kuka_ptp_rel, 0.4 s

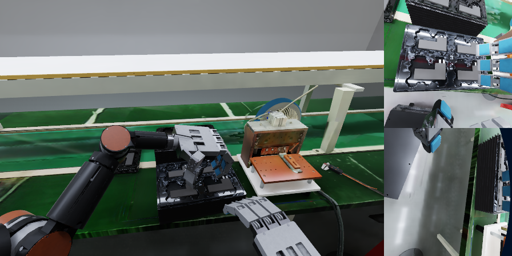R joints 96 -87 9 113 -80 -64 -111, 349 -136 97, 18 13 -98, -96 25 -14, 141, tips -101 -33 150, -163 -199 128, -134 -218 126, -105 -236 123. L joints -139 -113 -81 62 -49 -63 -113, 547 -28 185, 15 21 -97, 74 -67 -3, 77, tips -103 55 141, -120 148 144, -91 162 142, -60 172 138. Torso joints 385. Base. Camera 119 0 611, 87 0 -50, 1 -100 0

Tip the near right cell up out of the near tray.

R: GRIP(141.5)
L: GRIP(77.1)
SET_base({forward 18.5, left 10.2, turn_left -0.42})
